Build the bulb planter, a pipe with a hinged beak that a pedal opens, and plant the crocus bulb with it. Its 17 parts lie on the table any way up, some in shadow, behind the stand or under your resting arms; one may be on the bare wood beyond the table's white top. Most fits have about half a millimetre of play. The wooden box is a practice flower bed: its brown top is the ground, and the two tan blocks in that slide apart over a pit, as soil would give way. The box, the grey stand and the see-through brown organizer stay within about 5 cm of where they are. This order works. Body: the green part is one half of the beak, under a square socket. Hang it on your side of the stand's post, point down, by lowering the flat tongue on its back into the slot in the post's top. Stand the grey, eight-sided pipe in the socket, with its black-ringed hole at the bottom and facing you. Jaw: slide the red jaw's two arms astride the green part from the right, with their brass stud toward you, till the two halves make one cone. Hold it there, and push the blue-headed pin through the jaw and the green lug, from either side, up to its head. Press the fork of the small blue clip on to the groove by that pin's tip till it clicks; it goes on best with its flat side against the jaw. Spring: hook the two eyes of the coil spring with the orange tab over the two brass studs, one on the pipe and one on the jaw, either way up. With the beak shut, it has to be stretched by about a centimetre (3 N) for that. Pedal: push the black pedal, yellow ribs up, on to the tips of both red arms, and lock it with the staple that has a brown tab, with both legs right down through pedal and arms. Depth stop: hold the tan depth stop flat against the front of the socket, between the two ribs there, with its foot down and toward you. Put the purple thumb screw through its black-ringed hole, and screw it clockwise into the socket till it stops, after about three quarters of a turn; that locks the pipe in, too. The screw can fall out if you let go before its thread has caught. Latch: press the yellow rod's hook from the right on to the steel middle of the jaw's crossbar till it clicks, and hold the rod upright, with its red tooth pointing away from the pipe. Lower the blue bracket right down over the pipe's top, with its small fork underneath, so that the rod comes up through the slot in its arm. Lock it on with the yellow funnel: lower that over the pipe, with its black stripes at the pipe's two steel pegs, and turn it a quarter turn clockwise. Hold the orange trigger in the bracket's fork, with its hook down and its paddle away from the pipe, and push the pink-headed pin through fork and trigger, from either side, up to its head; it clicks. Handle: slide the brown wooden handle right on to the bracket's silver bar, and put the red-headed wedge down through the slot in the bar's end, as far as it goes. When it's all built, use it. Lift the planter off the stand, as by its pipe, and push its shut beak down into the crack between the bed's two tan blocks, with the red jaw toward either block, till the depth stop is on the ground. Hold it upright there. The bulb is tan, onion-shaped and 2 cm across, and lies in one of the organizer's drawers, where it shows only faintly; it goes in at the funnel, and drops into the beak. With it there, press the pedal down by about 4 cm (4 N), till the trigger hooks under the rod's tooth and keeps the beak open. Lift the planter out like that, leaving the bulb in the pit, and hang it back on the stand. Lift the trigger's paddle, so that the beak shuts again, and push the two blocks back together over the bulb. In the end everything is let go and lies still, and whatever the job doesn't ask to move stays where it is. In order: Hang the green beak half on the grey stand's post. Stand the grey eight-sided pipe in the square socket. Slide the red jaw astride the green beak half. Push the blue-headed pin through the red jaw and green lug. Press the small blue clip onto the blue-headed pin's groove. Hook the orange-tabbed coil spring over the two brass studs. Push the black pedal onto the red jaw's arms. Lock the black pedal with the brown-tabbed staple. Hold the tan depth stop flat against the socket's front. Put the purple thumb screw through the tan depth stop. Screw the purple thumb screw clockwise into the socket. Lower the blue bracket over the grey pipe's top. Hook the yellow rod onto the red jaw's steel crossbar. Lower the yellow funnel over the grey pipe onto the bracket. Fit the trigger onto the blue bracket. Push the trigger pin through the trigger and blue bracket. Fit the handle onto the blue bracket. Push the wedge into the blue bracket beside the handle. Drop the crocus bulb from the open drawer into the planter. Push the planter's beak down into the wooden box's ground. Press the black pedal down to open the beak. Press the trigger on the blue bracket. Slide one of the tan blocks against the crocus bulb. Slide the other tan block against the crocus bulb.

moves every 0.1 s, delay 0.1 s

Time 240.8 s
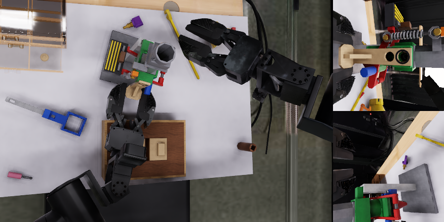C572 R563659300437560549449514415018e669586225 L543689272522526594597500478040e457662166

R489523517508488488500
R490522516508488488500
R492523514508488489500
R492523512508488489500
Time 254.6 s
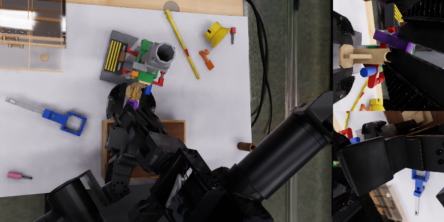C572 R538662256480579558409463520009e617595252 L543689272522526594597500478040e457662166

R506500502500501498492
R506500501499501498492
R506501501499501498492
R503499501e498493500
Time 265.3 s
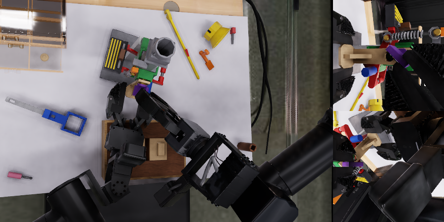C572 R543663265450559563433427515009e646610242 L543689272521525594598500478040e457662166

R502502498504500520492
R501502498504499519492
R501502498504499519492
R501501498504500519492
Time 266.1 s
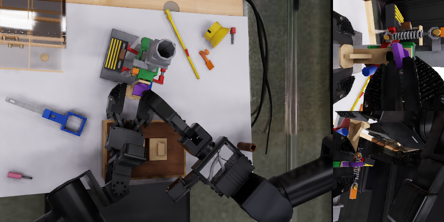C572 R544664265428515568483402503009e665631221 L543689272522525594597500478040e457662166

R499501499504500520492
R499501499505499519492
R499501499505499519492
R499501500504500519492
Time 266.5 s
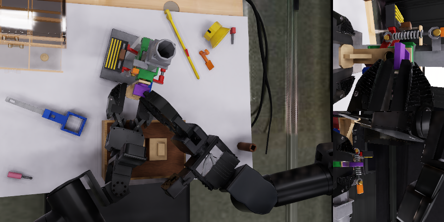C572 R544664265427489568511401496009e665638215 L543689272522526594597500478040e457662166

R498500499502500511492
R499500499501500503492
hold
R498499499
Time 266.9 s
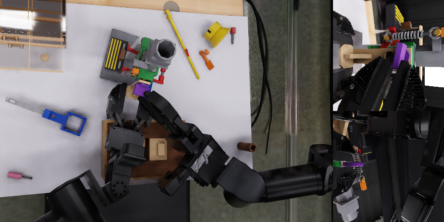C572 R544664265429481567520402493009e664641213 L543689272522526594597500478040e457662166

R498499499
R499499499
R499499499
R499499499
R499499499
R499499499
R499499499
R499499499
hold
L500500502
L500500505500499501490
L500499504
L500499502
hold
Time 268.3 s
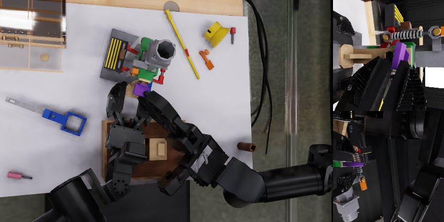C572 R544664265429481567520402494009e664641213 L543689273521526594598501478040e457662166

hold
R499499499500500500514
R499499499500500500508
R500500499500500500506
R501502500
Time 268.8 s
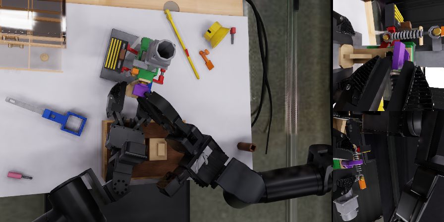C572 R544664264429481567520402494016e664641213 L543689273521526594598501478040e457662166

R501502501
R501502501
R501502501
R508504494
R516506487
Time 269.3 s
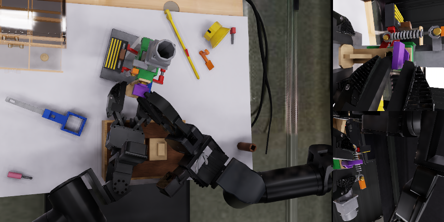C572 R545664264429480567520402493016e665641212 L543689273521526594598501478040e457662166

R522509479
R525510475
R517508482
R521501492
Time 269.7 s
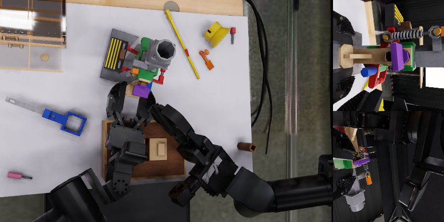C572 R553666256429481568520402493016e671636206 L543689273521526594598501478040e457662166

R529492499
R534492502501500500500
R533490501
R534490501
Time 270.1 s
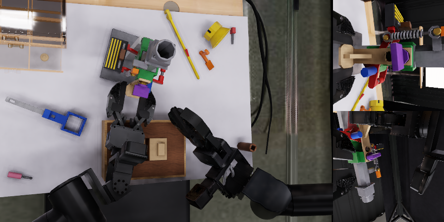C572 R565663256428480567521402493016e678627199 L543689273521526594598501478040e457662166

R533489501
R533488501
R534488500
R531489501
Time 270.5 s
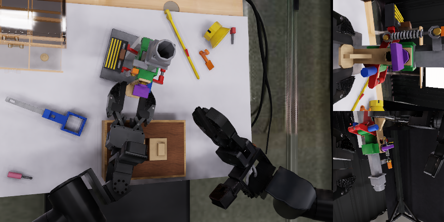C572 R579658256428480567521402493016e684616190 L543689273521526594598501478040e457663166

R520493501
R516494501
R517494501
R517494502
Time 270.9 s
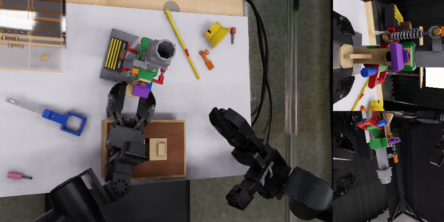C572 R586655256428480567521402493016e687609183 L543689273521526594598501478040e457663166

R514496501
R512497501
R510498501
R509498501
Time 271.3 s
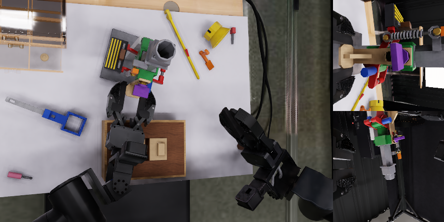C572 R590653256428480567521402493016e687605179 L543689273521526594598501478040e457663166

R509498501499501499500
R509498502
R507497501
R504498501
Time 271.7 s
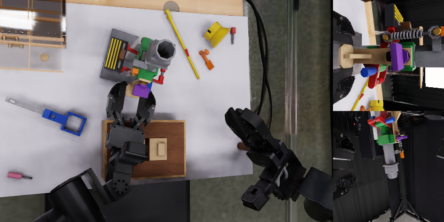C572 R593652256429481567520402494016e688603177 L543689273521526594598501478040e457663166

R502500501
hold
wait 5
L500500500500500500516
L500500500500500500516
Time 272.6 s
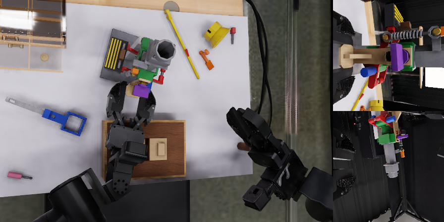C572 R593652256429481568520402494016e688603176 L543689273521526594598501479040e457662166

L500500500500500500514
L500502499500501500508
L500502499
L500503499
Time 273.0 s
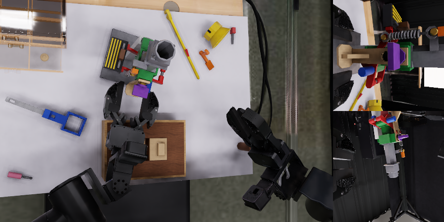C572 R593652256429481568520402494016e688603176 L543688273521525595598500478054e457662166

L500503499
L500503499
L497500489
L495497478499500501500
L495493470500500503500
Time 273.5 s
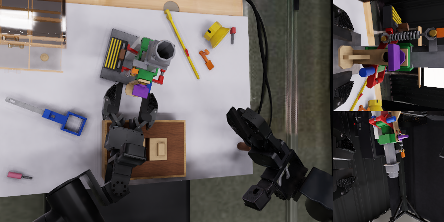C572 R593652256429481568520402494016e688603176 L542687270521525595598501479055e455661165

L495491468502502504500
L498491477505504509500
L500491486508505514500
L501489492509506516500
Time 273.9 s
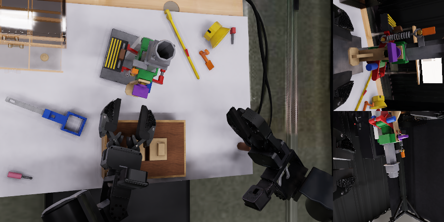C572 R593652256429481568520402494016e688603176 L541683261521521595596515475055e450656163

L500488493510506516500
L500488494510505516500
L500489493509505516500
L500489494509505516500
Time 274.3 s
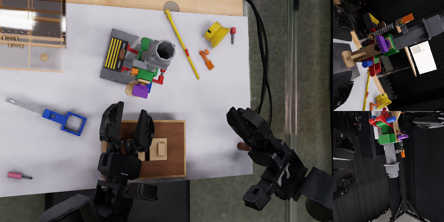C572 R593652256429481568520402494016e688603176 L541678259524513596588540473055e447654165

L500489495510506517500
L500490496509506517500
L499491497509505516500
L499491497509504516500
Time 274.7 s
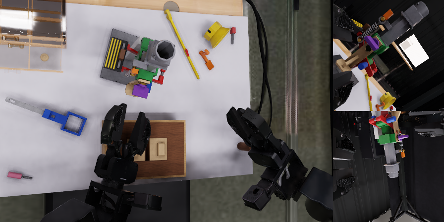C572 R593652256429481568520402494016e688603176 L540673258529506596573563474055e444651168

L499493498509504517500
L499493499509504517500
L498494499509504517500
L498495499510504516500
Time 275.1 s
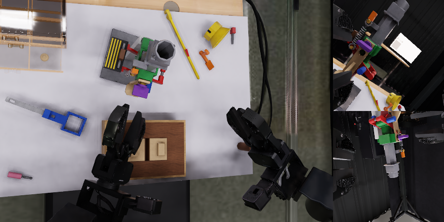C572 R593652256429481568520402494016e688603176 L539670258533501594554582480055e442650172

L498495499510504516500
L497497498510503517500
L497496497510503517500
L498497496510503517500
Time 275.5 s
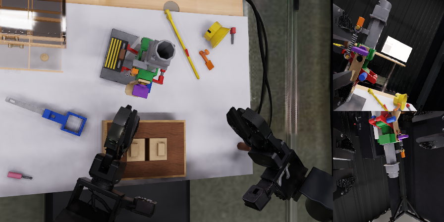C572 R593652256429481568520402494016e688603176 L539667257538495593533594491055e440648174

L497497496510503517500
L497497494510503517500
L497497494510503516500
L498499496506502509500
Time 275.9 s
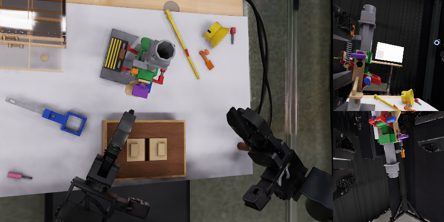C572 R593652256429481568520402494016e688603176 L538665256543491590510599505055e439646176

L498502498502500503500
L499502499
L500502499
L500502499
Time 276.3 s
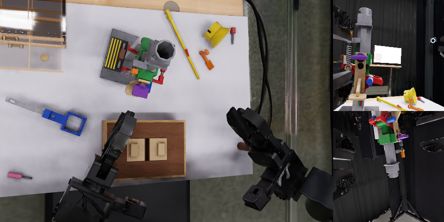C572 R593652256429481568520402494016e688603176 L537665256543490590508599507055e438645176

L500502499
L500502499
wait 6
L504500509499501501471
L507499516499502501471
L506496516501501500476
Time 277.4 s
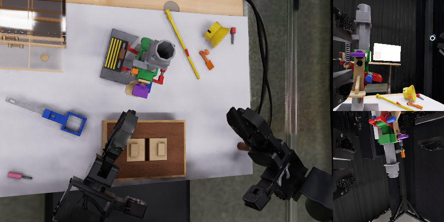C572 R593652256429481568520402494016e688603176 L539666258545492589507600505036e439646177

L505496514501500500490
L506498512
L505497512
L504498509
